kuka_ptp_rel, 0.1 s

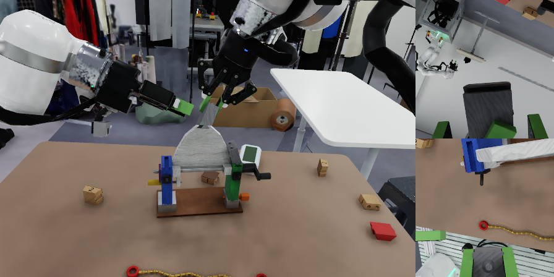R joints 31 -3 2 -99 21 109 30, 464 -8 343, 0 39 -92, 0 -92 -39, 25. L joints -12 -16 -6 -128 -75 114 -102, 444 44 344, 0 -92 -39, 87 20 -46, 64. Camera -115 16 593, 87 -3 -49, -1 -100 6

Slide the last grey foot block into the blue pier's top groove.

R: GRIP(0.1)
L: PTP_REL {A1 -0.39, A2 0.50, A3 -0.55, A4 0.09, A5 -0.49, A6 0.79, A7 0.16}
L: GRIP(63.8)
